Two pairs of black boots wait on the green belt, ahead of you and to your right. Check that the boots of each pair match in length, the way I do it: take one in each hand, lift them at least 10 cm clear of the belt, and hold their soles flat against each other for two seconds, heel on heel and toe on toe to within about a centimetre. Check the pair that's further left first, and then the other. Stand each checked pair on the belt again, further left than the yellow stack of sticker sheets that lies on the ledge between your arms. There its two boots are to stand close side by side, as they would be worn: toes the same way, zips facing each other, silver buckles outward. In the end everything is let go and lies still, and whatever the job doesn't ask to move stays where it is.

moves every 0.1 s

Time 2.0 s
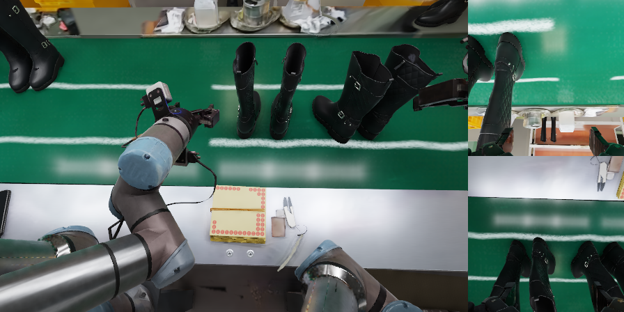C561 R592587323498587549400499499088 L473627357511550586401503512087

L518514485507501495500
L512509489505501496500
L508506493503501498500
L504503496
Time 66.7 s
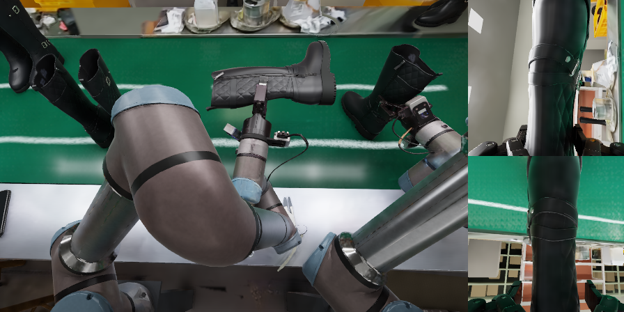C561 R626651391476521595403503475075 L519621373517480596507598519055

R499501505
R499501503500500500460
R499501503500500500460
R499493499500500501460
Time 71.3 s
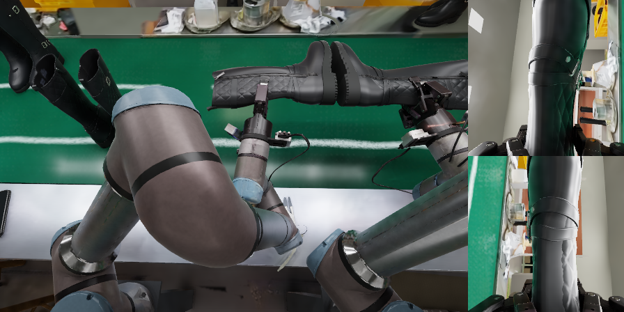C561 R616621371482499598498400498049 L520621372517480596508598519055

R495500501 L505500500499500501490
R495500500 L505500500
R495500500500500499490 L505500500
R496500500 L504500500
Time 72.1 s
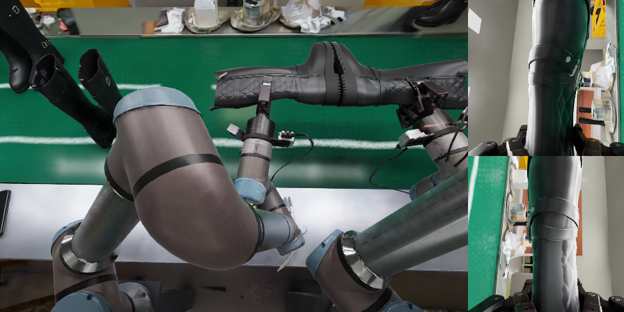C561 R614621371482499598497400498049 L522621372517481597507598518055

R495500501 L504500500
R496500500 L504500500
R496500500 L504500500
R497500500 L503501500
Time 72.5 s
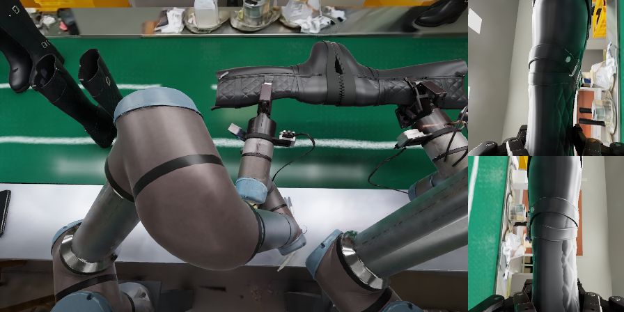C561 R614621371482499598497400498049 L522620372517481597507598518055

R498499500 L502501500
L502501500
L502501500
L502501500
L501501500
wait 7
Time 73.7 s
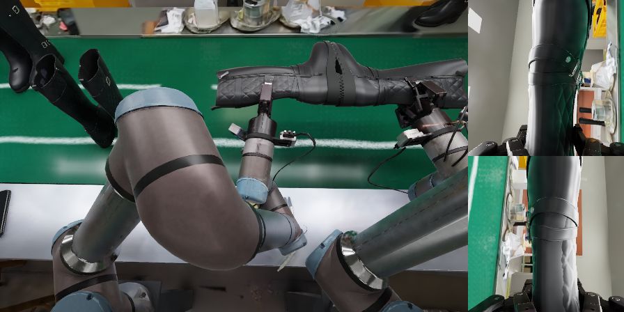C561 R613621371482499598497400498049 L523620372517481597507598518055

hold
hold
hold
hold
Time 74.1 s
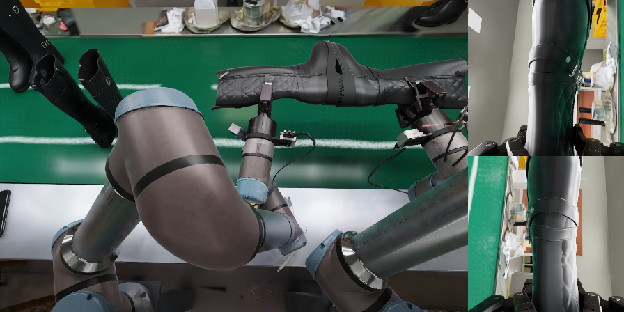C561 R613621371482499598497400498049 L523620372517481597507598518055

hold
hold
hold
hold
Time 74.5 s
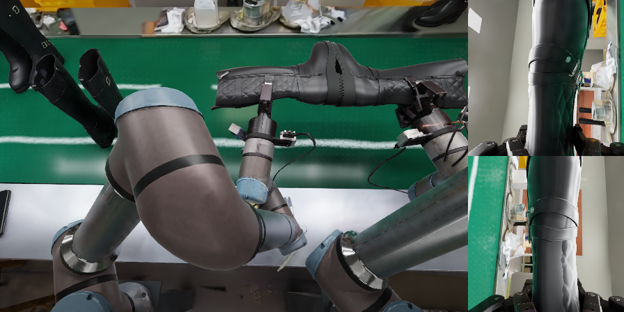C561 R613621371482499598497400498049 L523620372517481597507598518055

hold
hold
hold
hold
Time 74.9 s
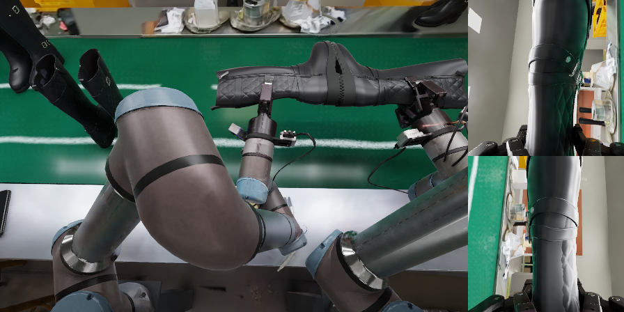C561 R613621371482499598497400498049 L523620372517481597507598518055

hold
hold
L499501502500500502490
L492501508501499507490
L480502516502498514490
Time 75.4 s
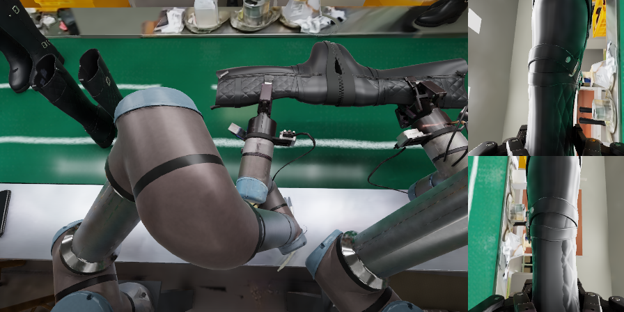C561 R613621371482499598497400498049 L522620373517481597505598519055

L465502527503497523490
L448504536504495531490
L432505544505494538490
L418508548505493545490
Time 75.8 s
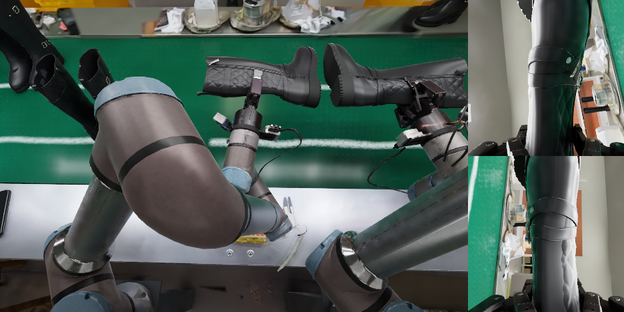C561 R613621371482499598497400498049 L514622379518482597485597521055

L405512548504493551490
L394516546503493555490
L386521540501494557490
L380526533500495557490
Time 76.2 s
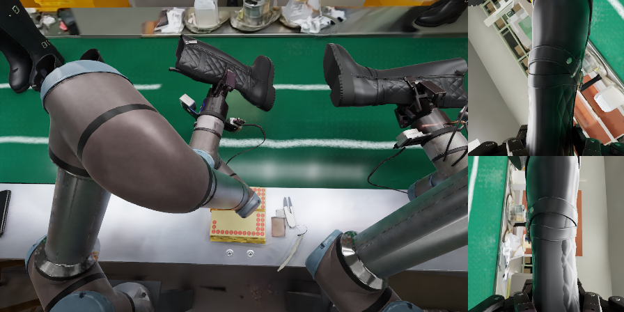C561 R613621371482499598497400498049 L488626392519489598440577521055

L378529524498496556490
L379532514497497554490
L384532505496499551490
L391532497495500546490
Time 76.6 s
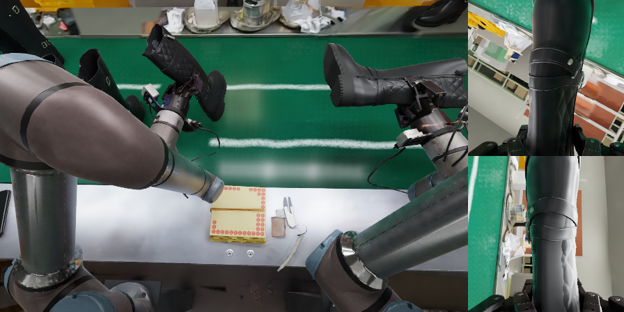C561 R613621371482499598497400498049 L459634396519501598411543517055

L402529490495501540490
L416526487495502534490
L432521486496502527490
L451515488497501519490
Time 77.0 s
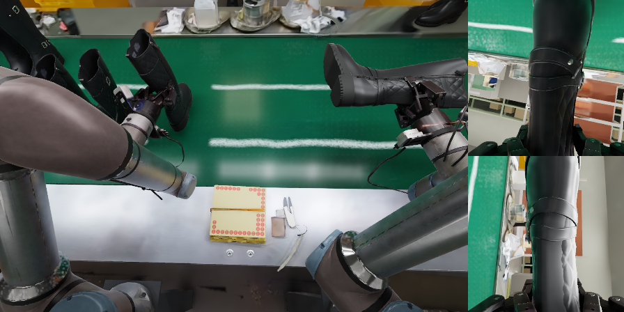C561 R613621371482499598497400498049 L438640394518511598403515517055

L468509491498501512490
L481504494499500507490
L490501496500500503490
L494499498
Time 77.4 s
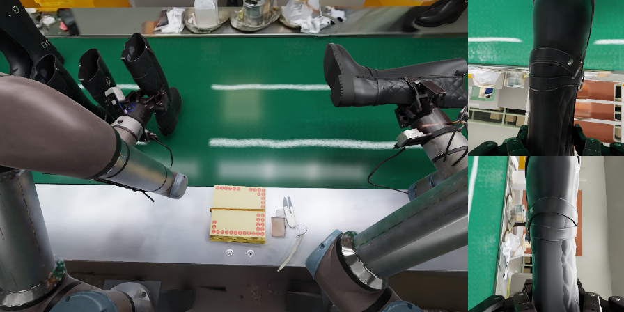C561 R613621371482499598497400498049 L433642392518514597402508517055

L497498499
L498498499
L498498499
L499498499
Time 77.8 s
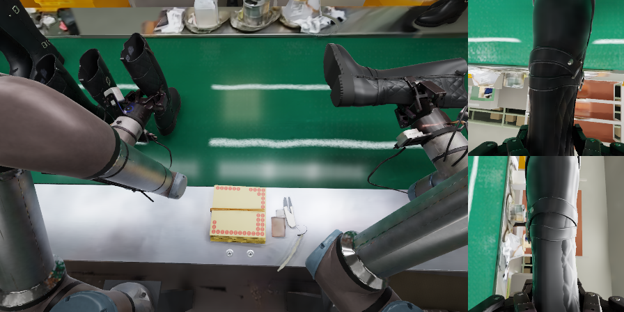C561 R613621371482499598497400498049 L432642392518514597402508517055

hold
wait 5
L501503500
L501505499
L502511497499499500490
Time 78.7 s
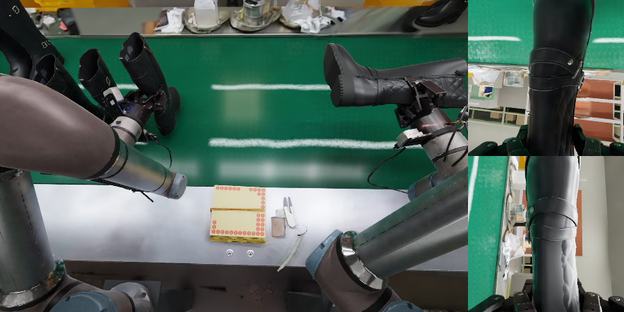C561 R613621371482499598497400498049 L432642392518513598402508517055

L502517496499498499490
L502515496
L501516495
L501516493
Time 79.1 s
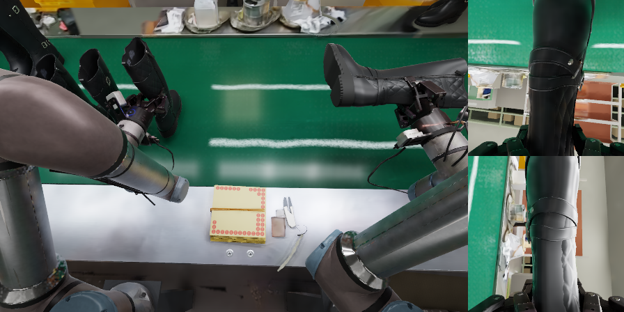C561 R613621371482499598497400498049 L432645391516514598402509515055

L500517491
L500516490
L499516488
L499514487
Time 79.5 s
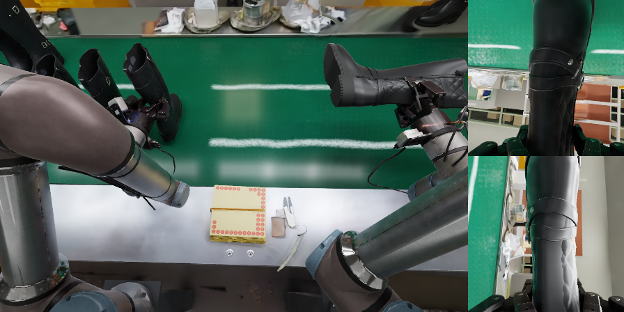C561 R613621371482499598497400498049 L432649388516513598402509515055

L498513488
L498511489
L499509493
L499507495
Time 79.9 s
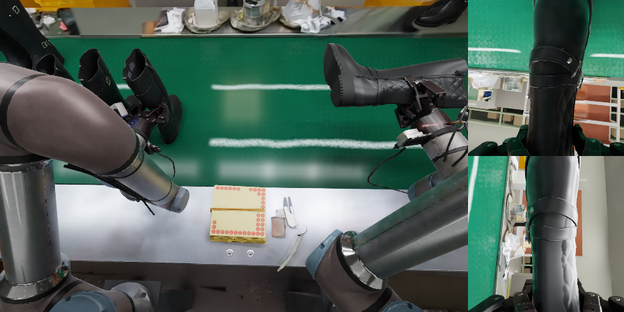C561 R613621371482499598497400498049 L432651386516513598402509515055

L500505497499499500520
L500505499499499500520
L500504498499500500520
L499503497499500500520
